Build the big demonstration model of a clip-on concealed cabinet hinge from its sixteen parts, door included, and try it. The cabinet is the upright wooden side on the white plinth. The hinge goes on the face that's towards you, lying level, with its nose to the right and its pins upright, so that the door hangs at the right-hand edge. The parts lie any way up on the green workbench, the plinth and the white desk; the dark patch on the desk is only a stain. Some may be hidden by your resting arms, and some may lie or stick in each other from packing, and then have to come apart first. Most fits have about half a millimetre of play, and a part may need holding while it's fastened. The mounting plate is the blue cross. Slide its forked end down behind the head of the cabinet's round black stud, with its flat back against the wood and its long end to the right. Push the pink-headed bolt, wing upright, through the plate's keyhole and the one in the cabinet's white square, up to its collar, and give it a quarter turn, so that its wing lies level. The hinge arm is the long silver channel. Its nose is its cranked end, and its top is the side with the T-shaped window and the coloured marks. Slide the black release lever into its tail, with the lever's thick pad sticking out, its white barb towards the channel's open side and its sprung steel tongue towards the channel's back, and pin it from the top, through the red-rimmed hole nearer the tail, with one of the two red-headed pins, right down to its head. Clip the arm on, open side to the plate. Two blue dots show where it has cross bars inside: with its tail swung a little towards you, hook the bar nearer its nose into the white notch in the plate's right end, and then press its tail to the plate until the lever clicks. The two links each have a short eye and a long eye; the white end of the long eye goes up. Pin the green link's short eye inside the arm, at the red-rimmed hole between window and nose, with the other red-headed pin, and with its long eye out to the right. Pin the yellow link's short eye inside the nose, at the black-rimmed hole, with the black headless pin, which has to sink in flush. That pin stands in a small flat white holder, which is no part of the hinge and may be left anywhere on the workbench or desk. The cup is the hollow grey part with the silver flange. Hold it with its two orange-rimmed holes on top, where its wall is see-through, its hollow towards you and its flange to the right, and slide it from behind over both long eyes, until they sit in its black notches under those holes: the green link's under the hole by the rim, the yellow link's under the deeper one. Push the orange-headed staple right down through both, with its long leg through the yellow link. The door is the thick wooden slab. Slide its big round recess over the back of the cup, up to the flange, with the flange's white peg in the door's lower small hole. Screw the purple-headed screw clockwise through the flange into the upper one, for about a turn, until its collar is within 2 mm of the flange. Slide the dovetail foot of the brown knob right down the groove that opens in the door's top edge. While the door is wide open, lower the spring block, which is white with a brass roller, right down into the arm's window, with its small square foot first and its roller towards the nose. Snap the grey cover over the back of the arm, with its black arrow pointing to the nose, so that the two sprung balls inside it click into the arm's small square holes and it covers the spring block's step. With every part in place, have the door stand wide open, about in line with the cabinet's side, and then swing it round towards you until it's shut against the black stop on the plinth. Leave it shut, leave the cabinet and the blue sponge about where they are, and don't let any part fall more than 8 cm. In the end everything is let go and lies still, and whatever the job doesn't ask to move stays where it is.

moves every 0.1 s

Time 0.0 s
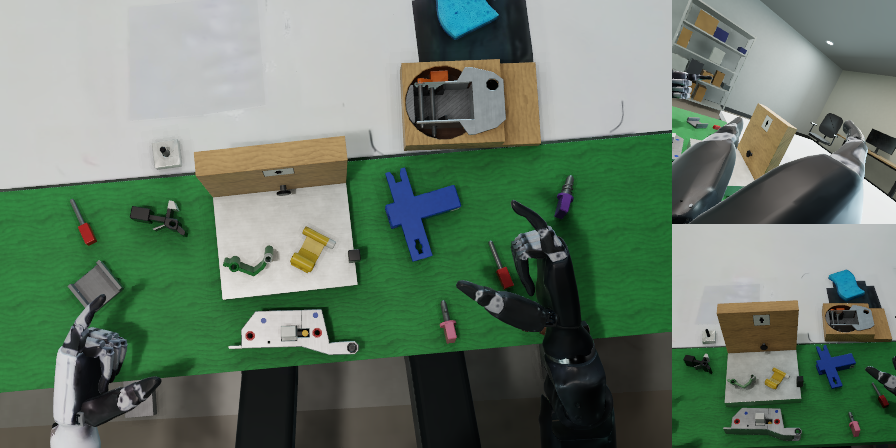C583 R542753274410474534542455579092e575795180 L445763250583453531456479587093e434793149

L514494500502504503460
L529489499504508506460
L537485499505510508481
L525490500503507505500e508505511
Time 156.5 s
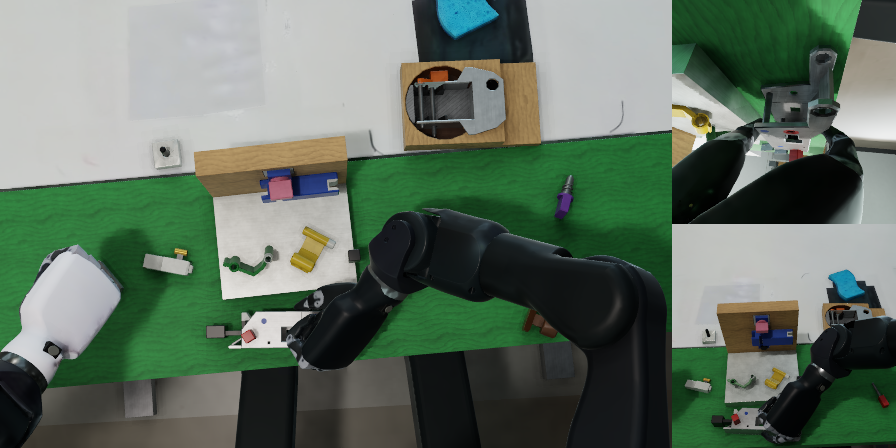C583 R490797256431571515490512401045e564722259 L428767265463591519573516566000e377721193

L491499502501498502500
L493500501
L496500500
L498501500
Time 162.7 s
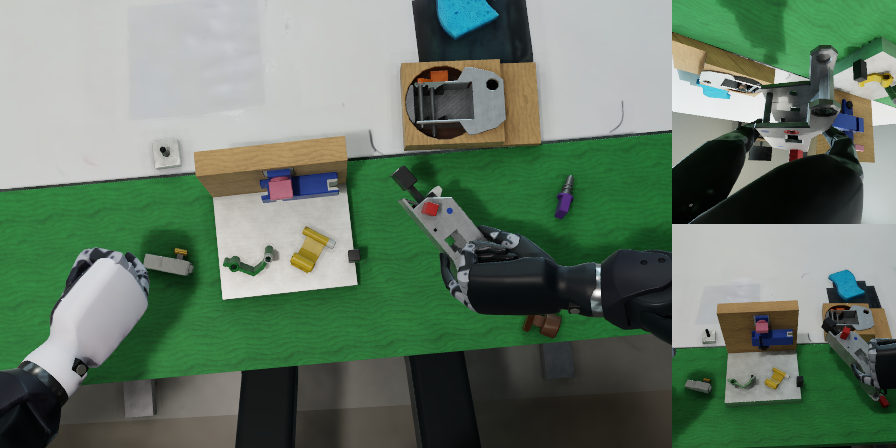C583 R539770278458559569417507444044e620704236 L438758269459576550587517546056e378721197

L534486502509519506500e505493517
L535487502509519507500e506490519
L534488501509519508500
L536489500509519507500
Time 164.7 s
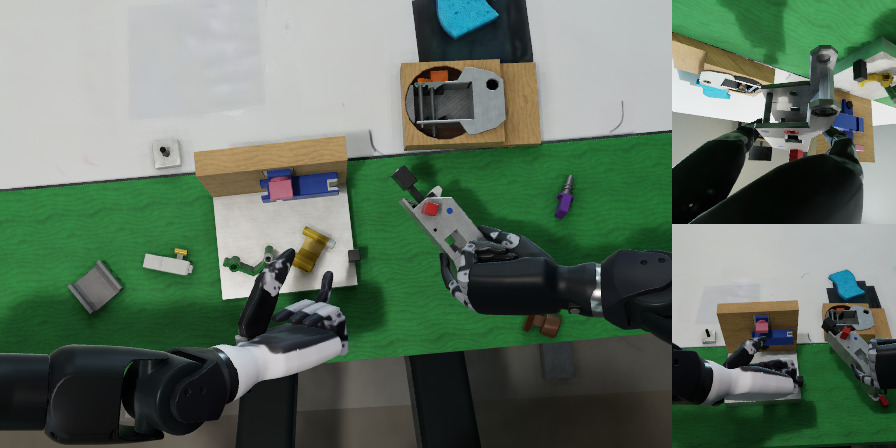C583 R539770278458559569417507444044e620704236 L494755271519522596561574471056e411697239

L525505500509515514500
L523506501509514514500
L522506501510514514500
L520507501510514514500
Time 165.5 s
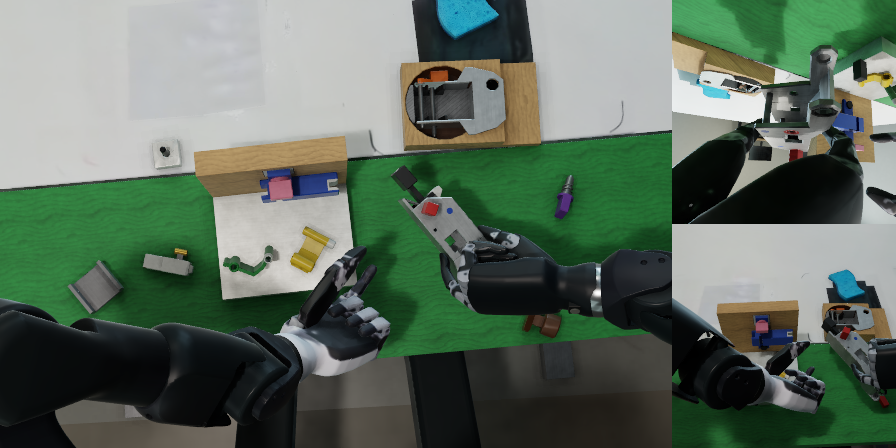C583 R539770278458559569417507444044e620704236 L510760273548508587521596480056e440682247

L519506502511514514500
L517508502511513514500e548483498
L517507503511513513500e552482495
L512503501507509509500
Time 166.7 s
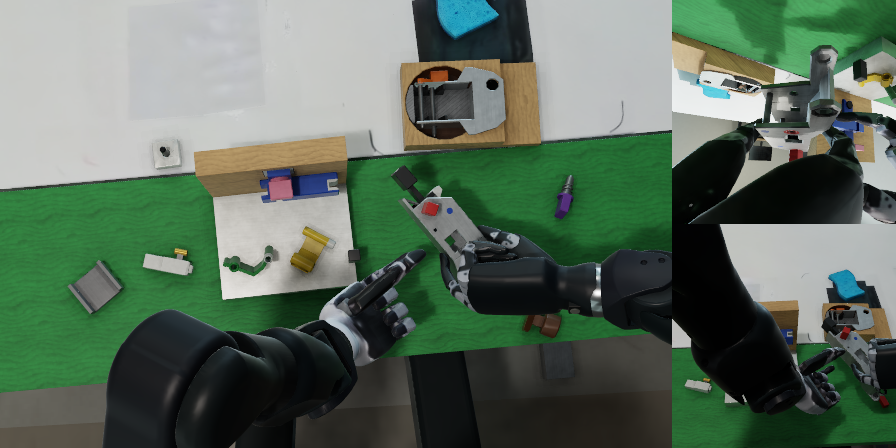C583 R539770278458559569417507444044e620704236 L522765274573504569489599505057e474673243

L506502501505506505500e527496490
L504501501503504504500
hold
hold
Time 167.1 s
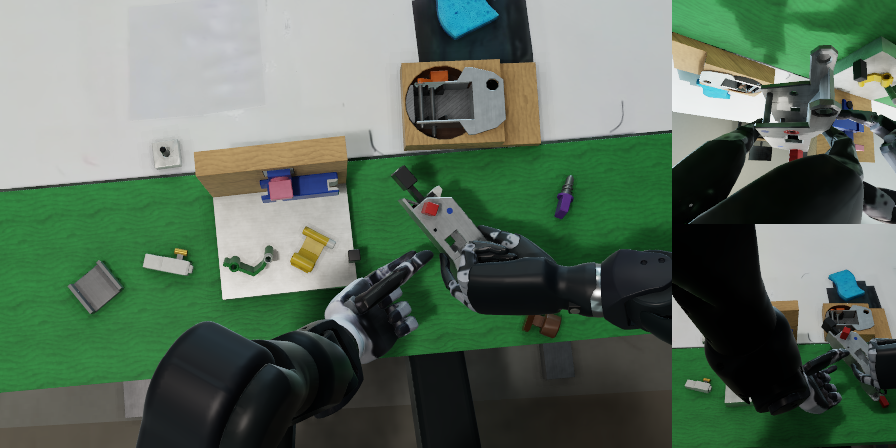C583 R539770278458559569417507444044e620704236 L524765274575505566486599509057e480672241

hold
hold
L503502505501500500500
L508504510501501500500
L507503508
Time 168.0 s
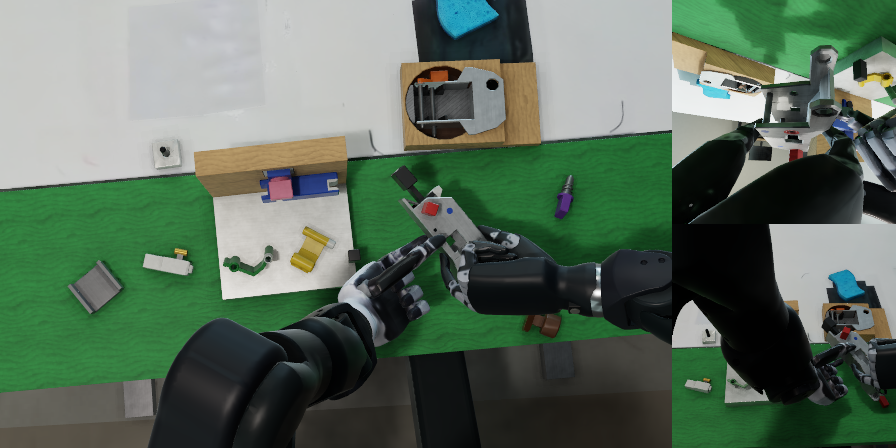C583 R539770278458559569417507444044e620704236 L528766279576504565486598511057e483675242

L504505502
L504505503
L505506503
L505506503
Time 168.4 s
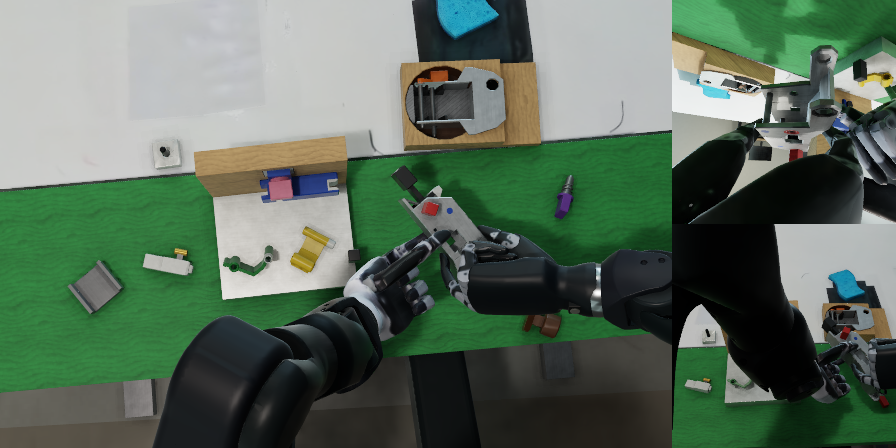C583 R539770278458559569417507444044e620704236 L529768280576504565486598511057e483676242

L504505502
L502504501
L501503500
L500502499
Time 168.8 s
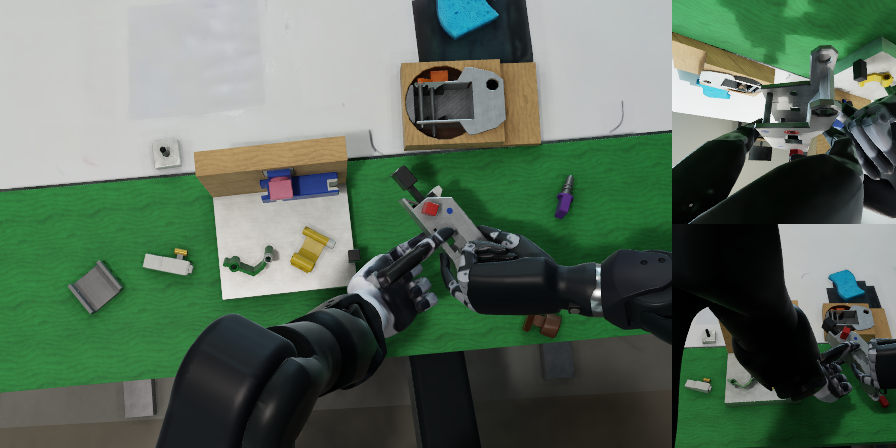C583 R539770278458559569417507444044e620704236 L530769281576504565486598511057e484677242

hold
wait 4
L500501500500500500460
L500501500500500500460
L500500500500500499463
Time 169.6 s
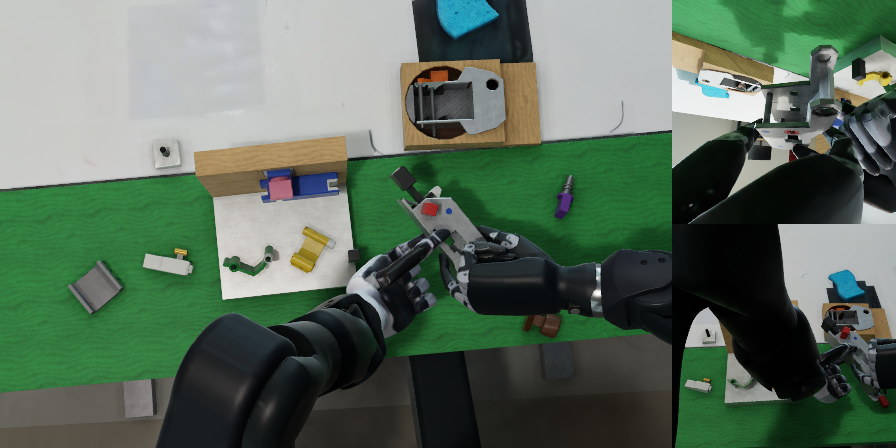C583 R539769278458559569418507444044e620704236 L530769281576504565485598511038e484678242

L500500500500500499467
L500500500500500500467
L501500500500500500467
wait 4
R500501500500500500521
R500500500500500500521
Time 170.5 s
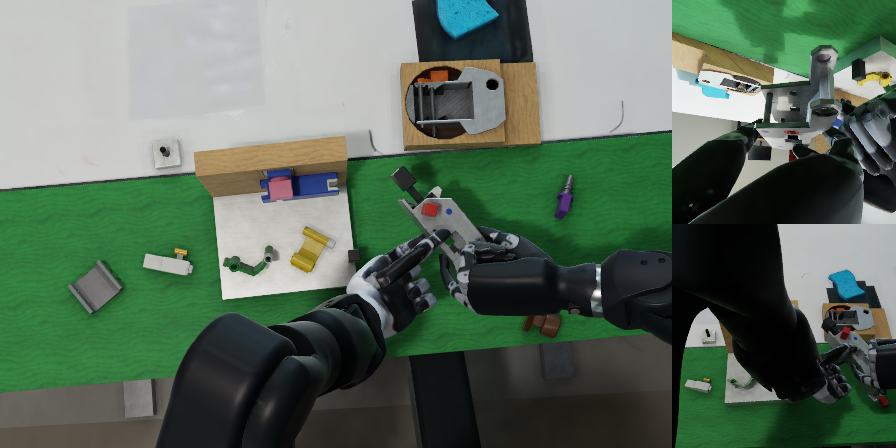C583 R539769278458559569418507444048e620704236 L530769281576505565485598510038e484678243

R500500500500500500516
R501502499499500500505
R501504498
R501504498
R501504498
R501503498
R501503498
R501502499
R501502499
R501503499
R501503499
R501503498
R501503498
R501502499
R501502499
R501502498
R501503498
R501502499
R501502499
R501502498
R501503498
R501503499
R501502499
R501502498
R501502498
R501503499
R501503499
R500502498
R501502498
R501502498
R504492496
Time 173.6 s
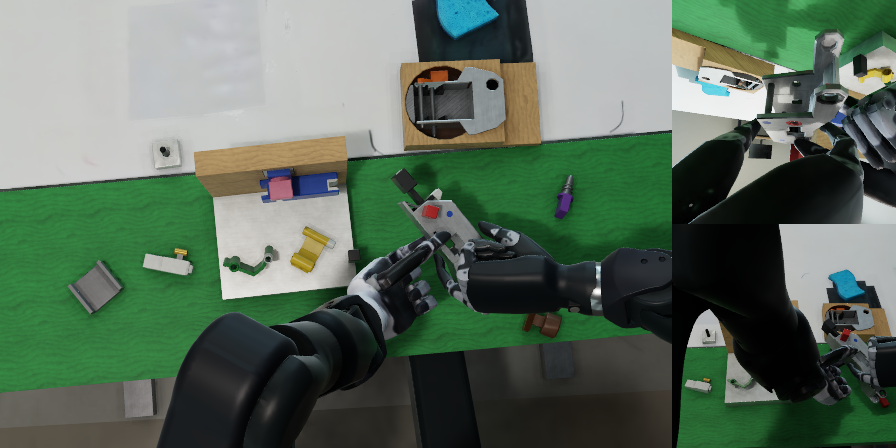C583 R538768279458558569417507444053e620703236 L530770281576505565485598510039e484678243

R507482494
R512480497499503502500
R515483500497507503500
R521491504494513504500
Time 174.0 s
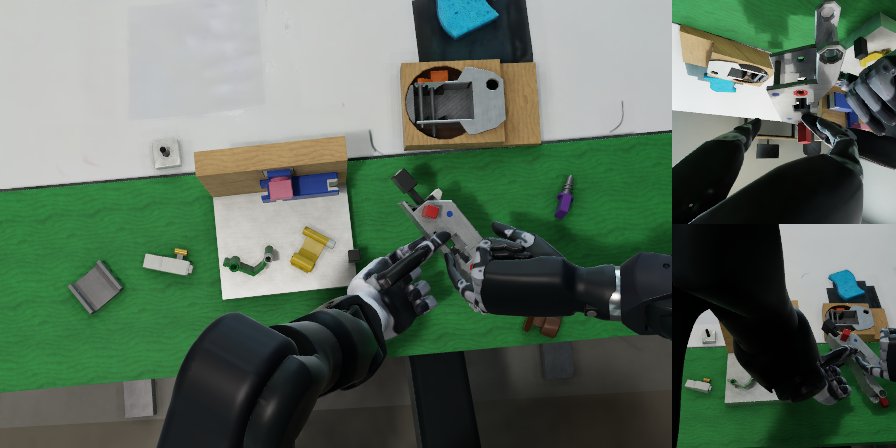C583 R542761278460559570414501449053e623700232 L530770281576505565485598510039e484678243

R524496506493516506500
R527500509493518506500
R529503510492519506500
R529503510492519506500
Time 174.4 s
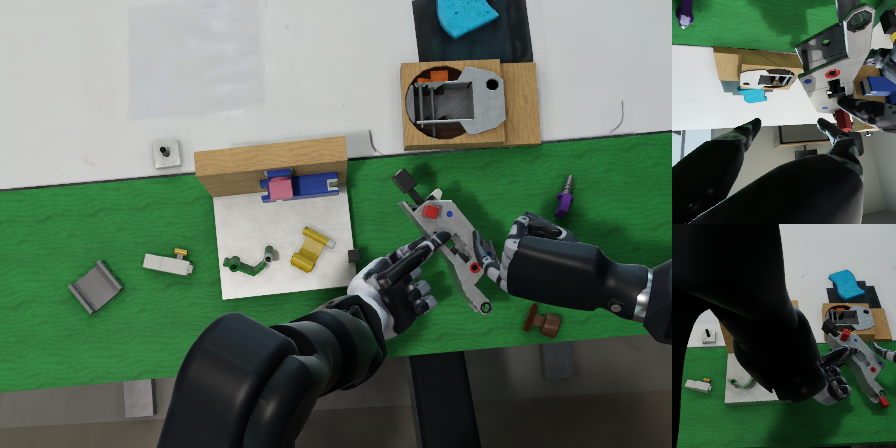C583 R550759283471562573405489472053e627700227 L530770281576505565485598510039e484678243

R528502510492518506500
R519503505495511503500
R517503504495510502500e508506490
R516503505494511503500e508507490
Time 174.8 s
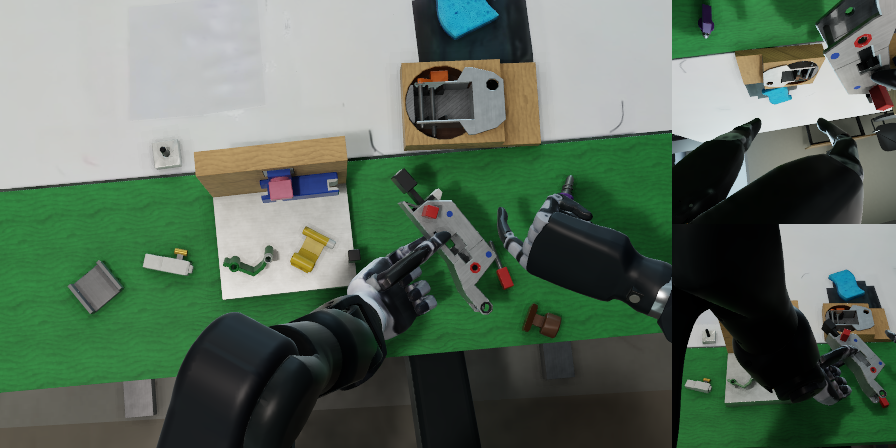C583 R556757287479565574402481489053e630701223 L530770281576505565485598510039e484678243

R519508503493511503500
R515512499494507501500
R511506500496505501500
R509504501496506501500
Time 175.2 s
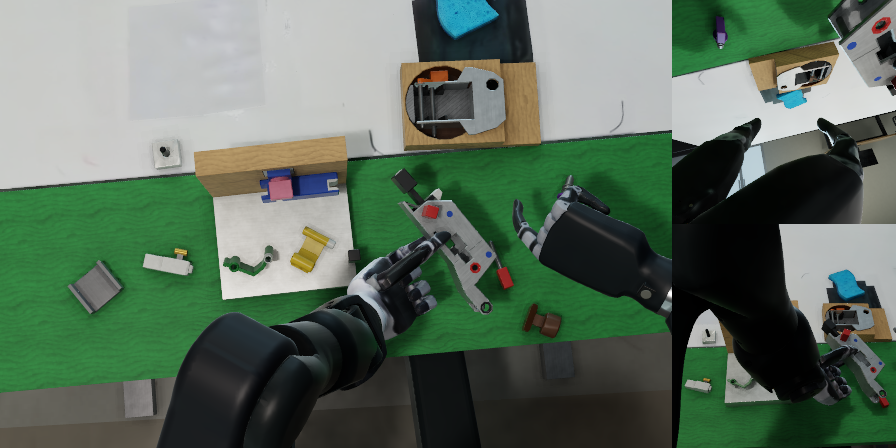C583 R561759288485569571402478500053e632701221 L530770281576505565485598510039e484678243

R510503502496506501500
R509503501497505502500
R509503501497506502500
R509503502496506501500
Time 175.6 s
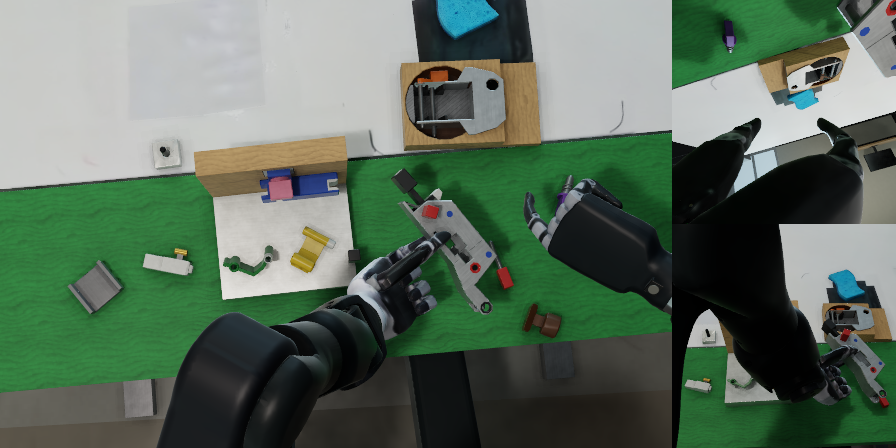C583 R564759289488572569403476509053e632701220 L530770281576505565485598510039e484678243

R506503501498504501500
R503502499e503505497
R502502498
R503507496
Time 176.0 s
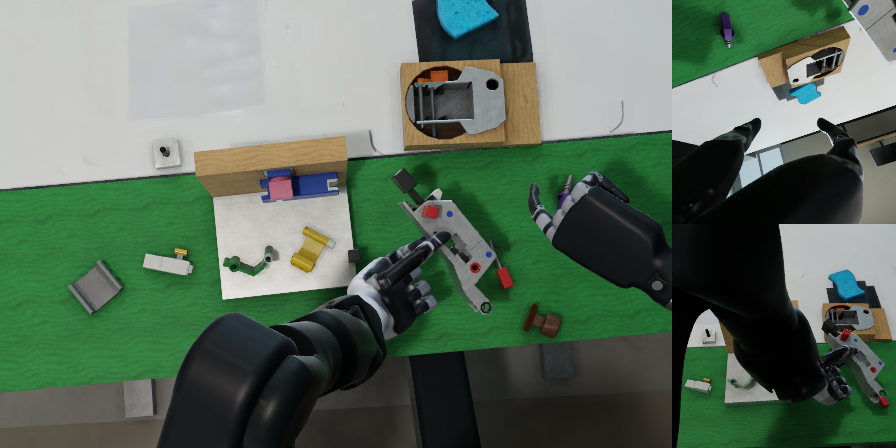C583 R564757290489571570404473512053e633702219 L530770281576505565485598510039e484678243

R503508496
R501505497
R501505497
R501505497
R501504498
R501504498
R501504498
R500504497
R500504497
R501503498
R501503498
R501503498
R500503498
R501503498
R500503498
R500503498
R501502499
hold
hold
R500502499
R500502499
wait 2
L493489499499492498490
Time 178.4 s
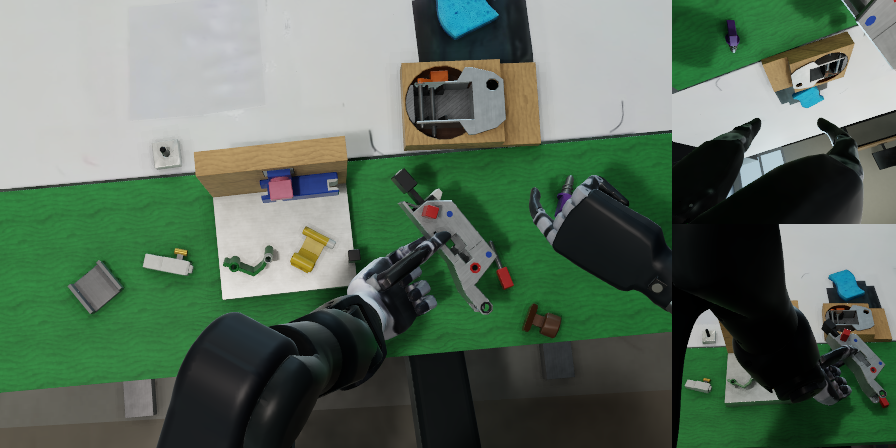C583 R565759289489572569404474512054e633702219 L529770281575505566485598509039e484677242

L487478498497484495490
L484473497497482495490
L484474496497482495490e501475484
L482479496497482496490e507477482
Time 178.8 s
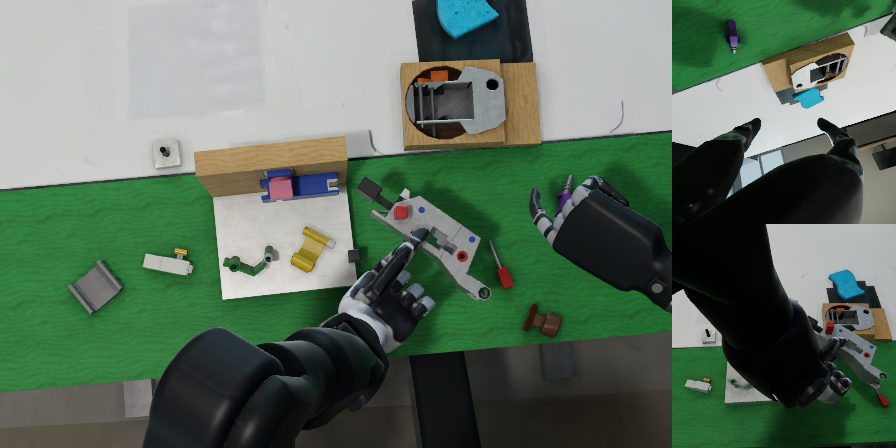C583 R565759289489572569404474512054e633703219 L523762280555505584491600500039e482670239

L482483496498483497490
L481489496497482497490
L481493495497482497490e509488487
L480498496497482498490e513491487
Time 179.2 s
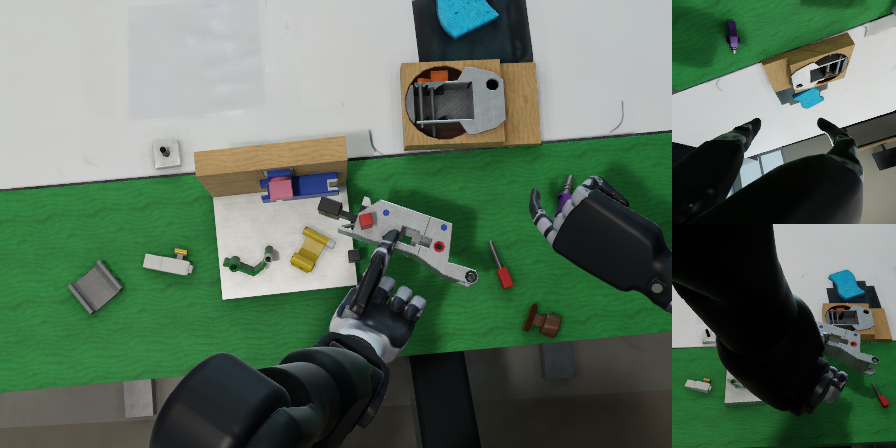C583 R565759289489572569404474512054e633703219 L515758278530507595497600493039e483665235

L480500497497483500490
L479507497495482500490
L478510497495482500490
L480516497495482500490e512507500
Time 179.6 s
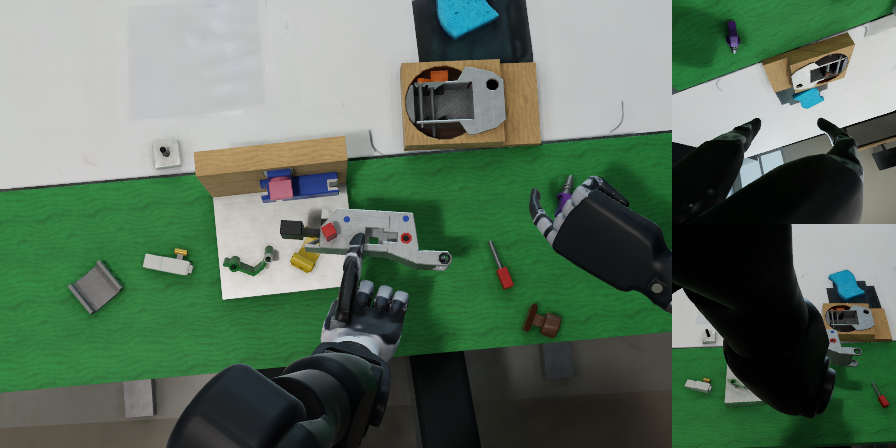C583 R565759289489572569404474512054e633703219 L506760277505514599501599486039e486665233

L481520498495481500490e514511502
L482524498495482501490
L484525498495485501490
L487520499496489501490
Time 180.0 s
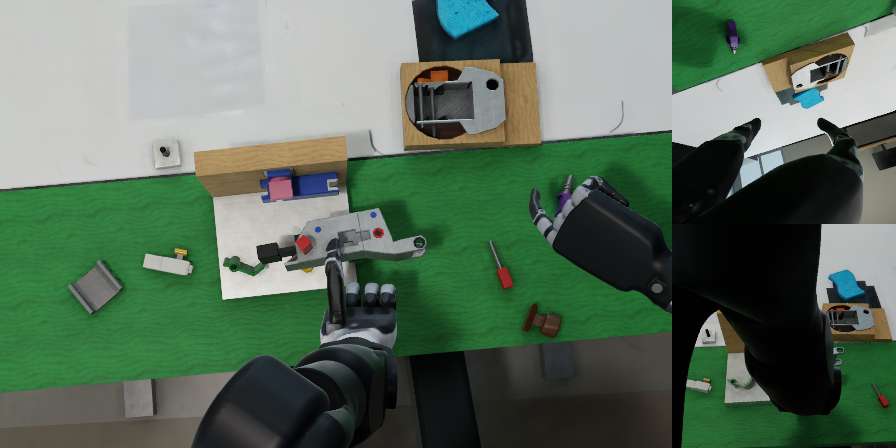C583 R565759289489572569404474512054e633703219 L500768276482520596505598481039e490669235

L489517501497491501490
L491515503497491501490
L492515503497492502490
L493512502497494501490
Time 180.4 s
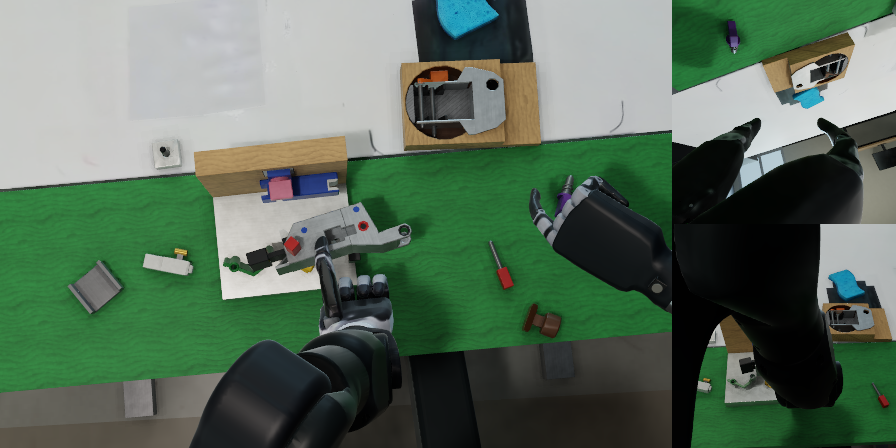C583 R565759289489572569404474512054e633703219 L497772277471523593506597478039e490673237

L495508503498497501490
L496506505
L496504507
L496504507
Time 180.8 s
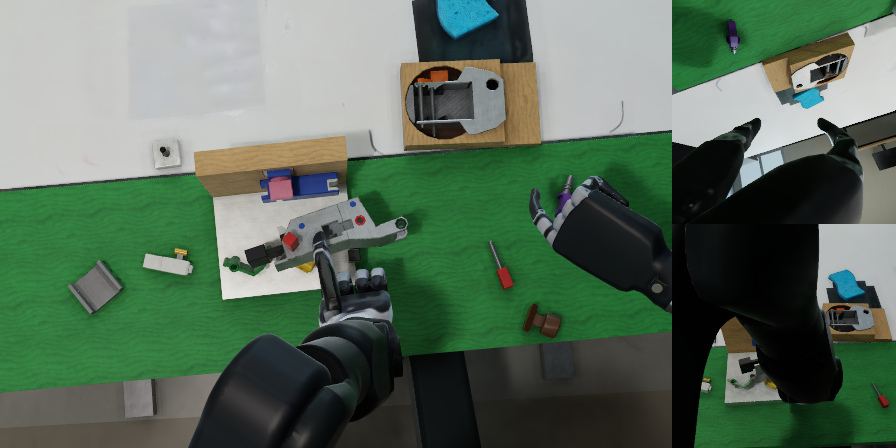C583 R565759289489572569404474512054e633703219 L497774279470524592507597477039e490675238

L496504507
L496503504
L497502502
L497501500
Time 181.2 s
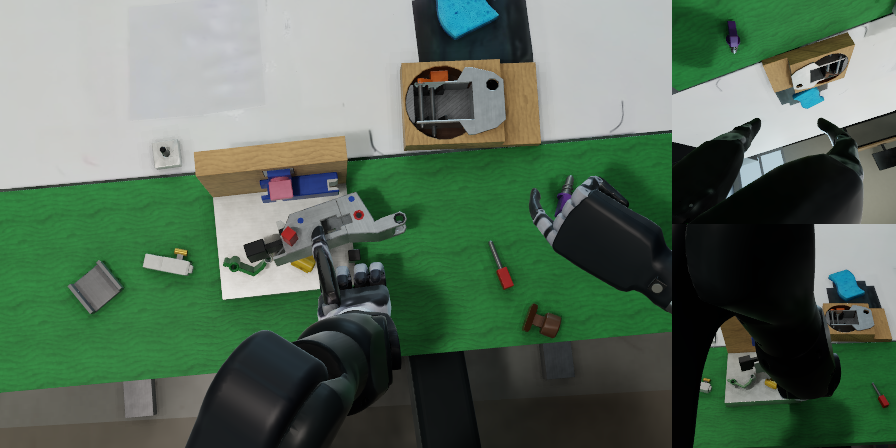C583 R565759289489572569404474512054e633703219 L496775280469524592506597477039e490676239

L497501500
L497501500
L498502500
L498502500
L498502499
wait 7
L499500503
L499500506
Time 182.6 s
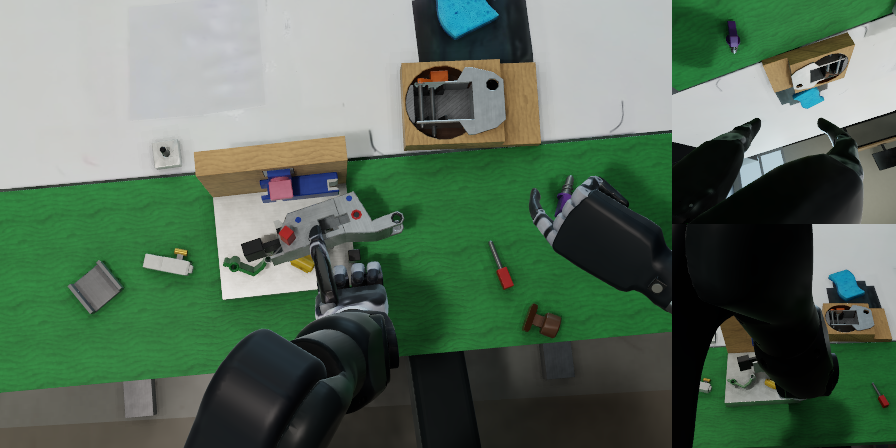C583 R565759289489572569404474512054e633703219 L496775280470524592506597477039e489676239

L498499507
L498499508
L498499508
L498499507
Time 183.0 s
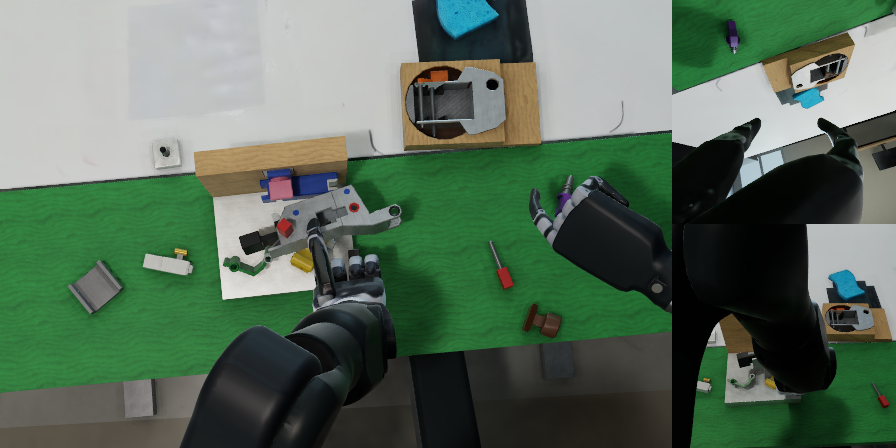C583 R565759289489572569404474512054e633703219 L495775283470524592506597476039e488676240

L498499508
L498499508
L498499508500500499490
L499498506
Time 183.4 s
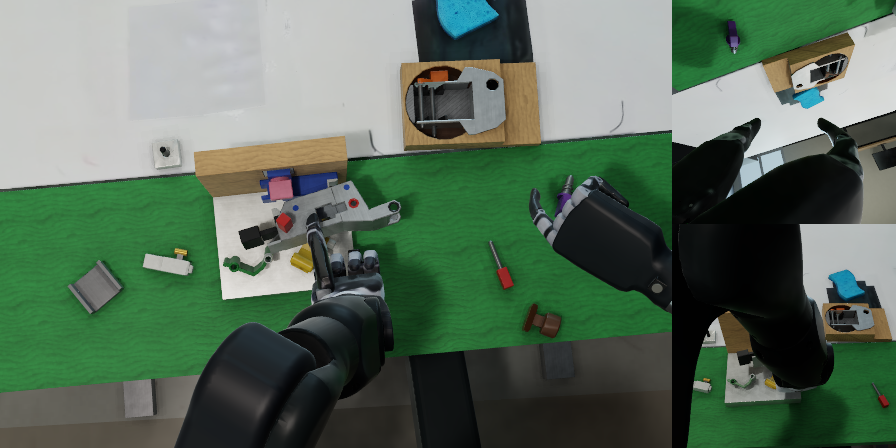C583 R565759289489572569404474512054e633703219 L495776284471526592506597475039e488677241

L498497506
L500500500500500500490
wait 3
L500502502502499500490
L500505503503499499490
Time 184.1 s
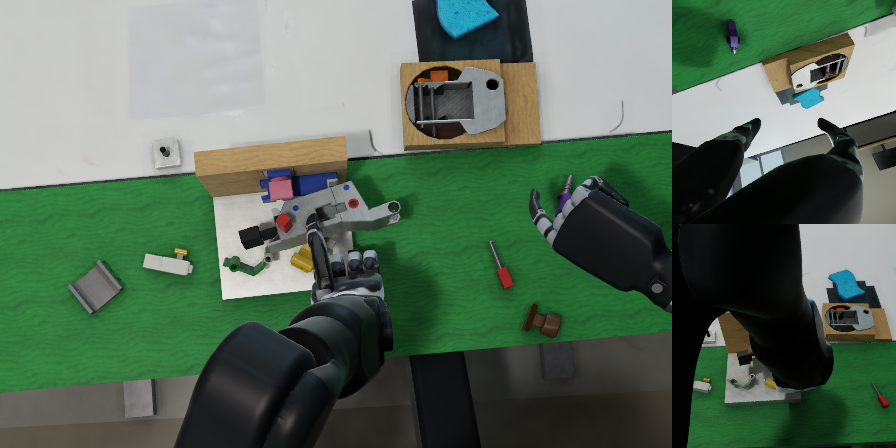C583 R565759289489572569404474512054e633703219 L495776284471525592506597476039e488677241

L499507503
L498508502
L500500500500500500490
L500500500
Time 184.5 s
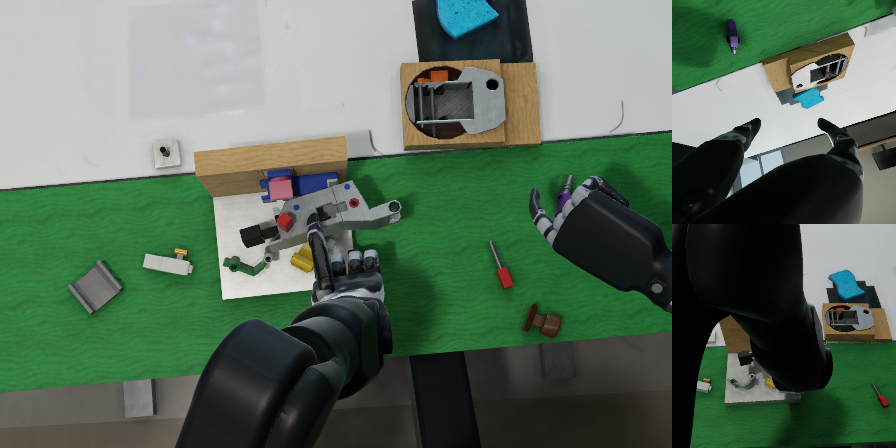C583 R565759289489572569404474512054e633703219 L495777284471523593506597477039e488678241

L500500500
hold
L500503499
L501506499500499500490
L500508499
L500509500
L500500500500500500490
hold
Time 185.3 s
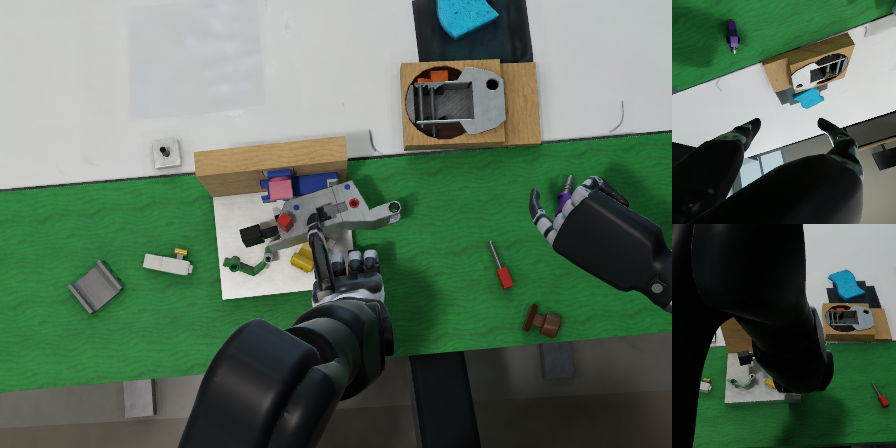C583 R565759289489572569404474512054e633703219 L495777284471522593505597478039e489679241

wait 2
L500502499505499501490
L500502500509498502490
L501504500511499503490
L501505499511500504490
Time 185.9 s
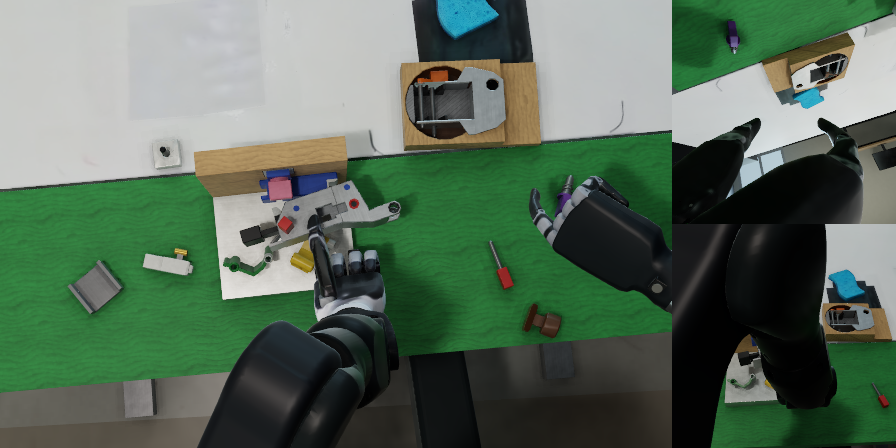C583 R565759289489572569404474512054e633703219 L495778285469510594503599490039e492682241

L501504498507501503490e503513504
L501503498e496507505
L500502498
hold
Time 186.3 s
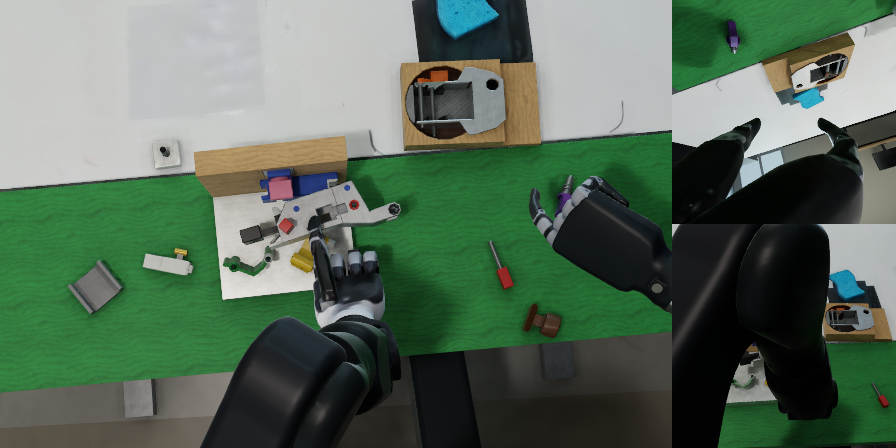C583 R565759289489572569404474512054e633703219 L495779285469506595501600494039e493685242

hold
L499499501
L498499503
L497499505
L498499506
L498499505
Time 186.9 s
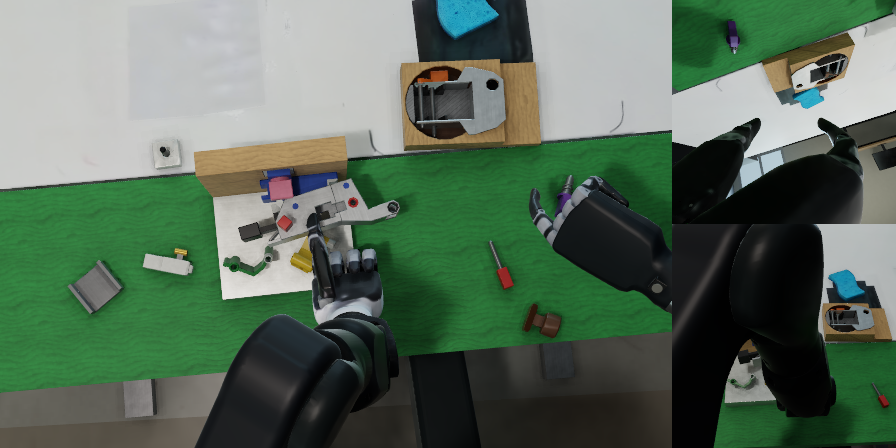C583 R565759289489572569404474512054e633703219 L495779285470506595501600494039e492685242

L500500500
L500500500
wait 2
L498500500
L497500500499498500490
L497500500
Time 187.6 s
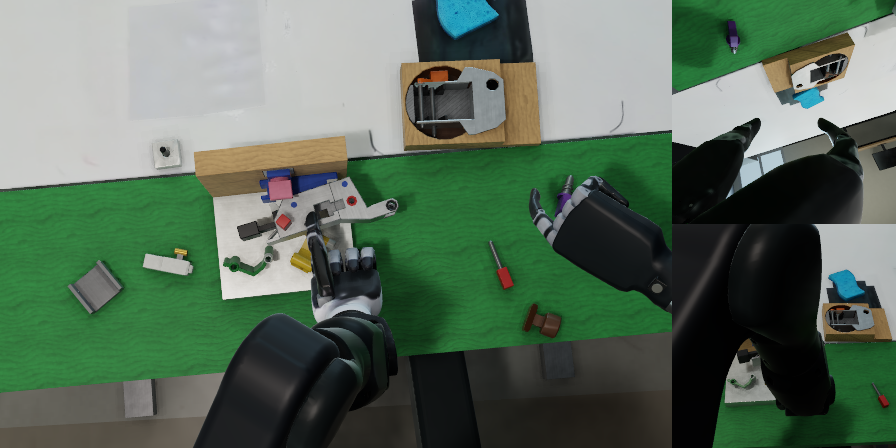C583 R565759289489572569404474512054e633703219 L494779286469506595501600494039e492685243

L498500500
hold
hold
L498500501
L498500501
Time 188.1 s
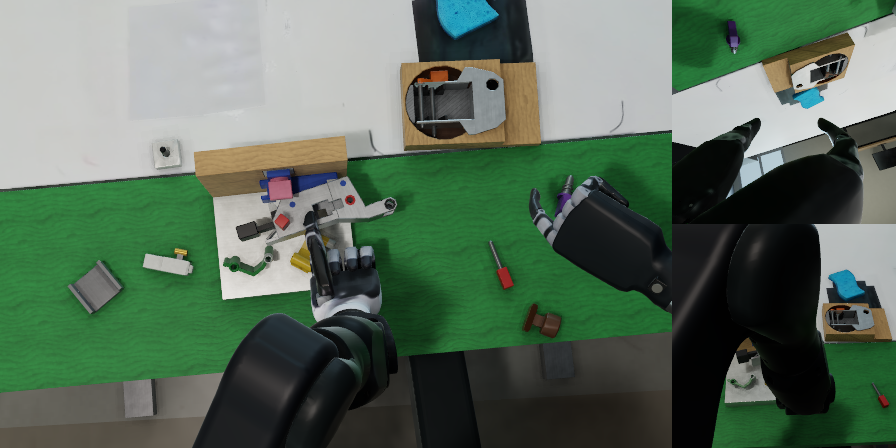C583 R565759289489572569404474512054e633703219 L494779286468506595501600494039e492685243

L498499501
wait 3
L497500500
L494500500
L493501500
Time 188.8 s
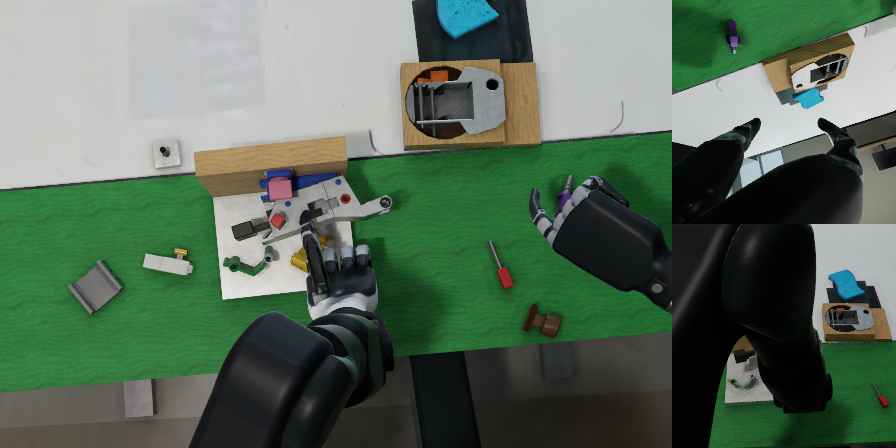C583 R565759289489572569404474512054e633703219 L492779286468506594501600493039e491685243

L494501500
L493500500
L492500499e489501505
L490500499e488502506
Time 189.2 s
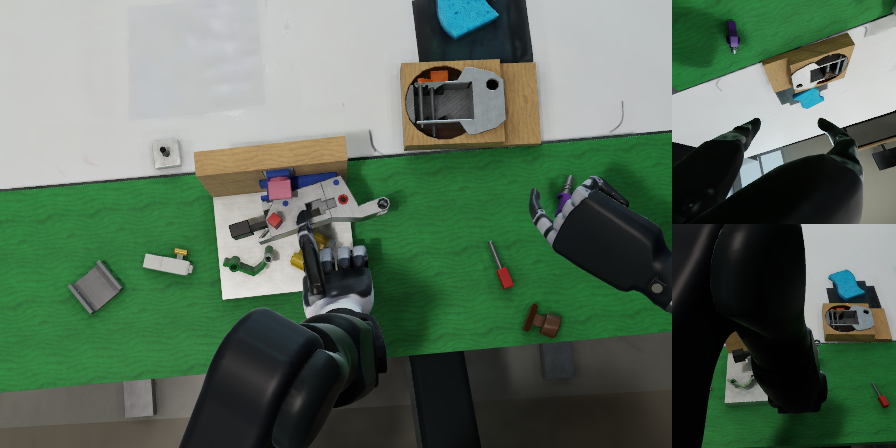C583 R565759289489572569404474512054e633703219 L492779286469507595502600494039e489685244

L489501499
L490500500
L491500500
L494500500
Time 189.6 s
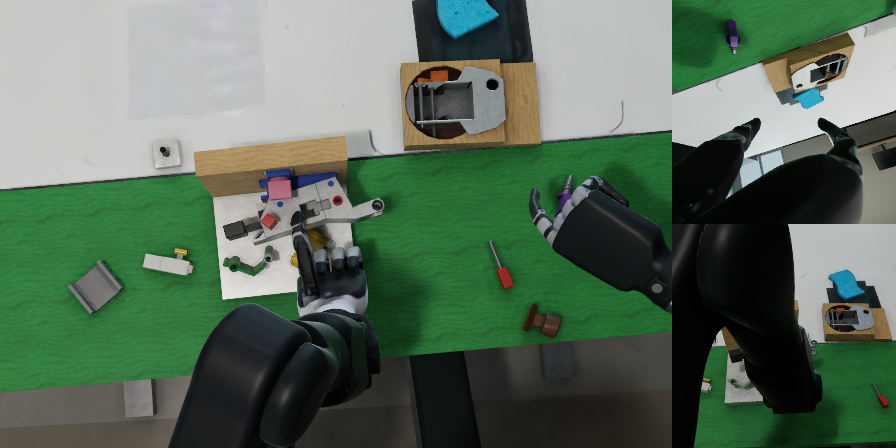C583 R565759289489572569404474512054e633703219 L490779286469507595502600493039e486685245

L495501500
L495501500
L495500500
L495501500
L495501500
L495501500
L495501500
L495501500
L500500500500500500490
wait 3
L497500501500503500490
L494500503500507500490
L493500504500509500490
